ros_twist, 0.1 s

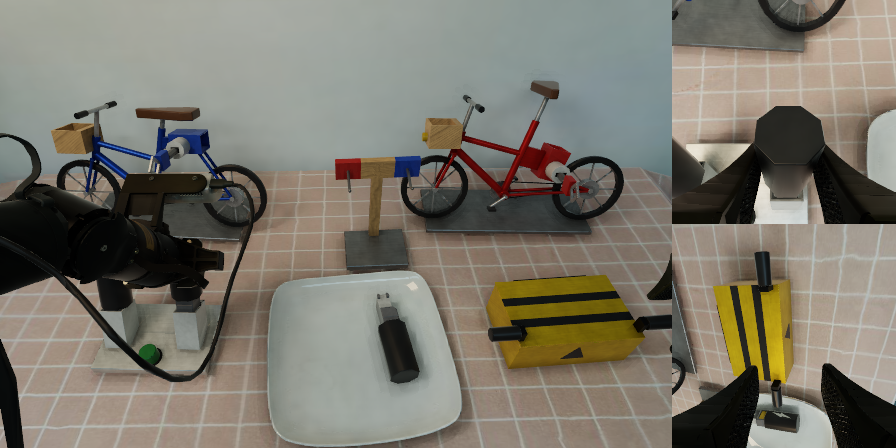R 237 -302 177, 28 8 -96, -96 -3 -28, 45. L 355 218 117, 52 -1 -85, -3 -100 0, 36. Camera 15 16 541, 70 1 -72, 0 -100 -2

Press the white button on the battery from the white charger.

right_twist: {linear: {x: 0.000, y: 0.000, z: 0.000}, angular: {x: 0.00, y: 0.00, z: 0.00}}
right_gripper: {position: 0.045}
left_twist: {linear: {x: 0.012, y: -0.001, z: 0.025}, angular: {x: 0.00, y: 0.00, z: 0.00}}
left_gripper: {position: 0.000}
